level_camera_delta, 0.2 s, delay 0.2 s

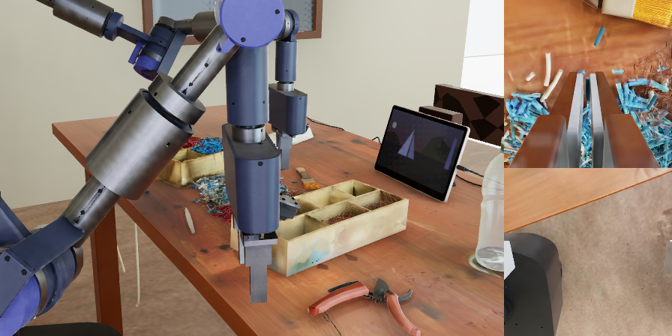R 2 342 659, 3 100 1, 15 1 -99, 90. L 74 403 1306, 0 100 0, 33 0 -94, 4. Camera 452, 0 30 95, 100 -1 0

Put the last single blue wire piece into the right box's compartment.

R499501502 L512492461496495493496
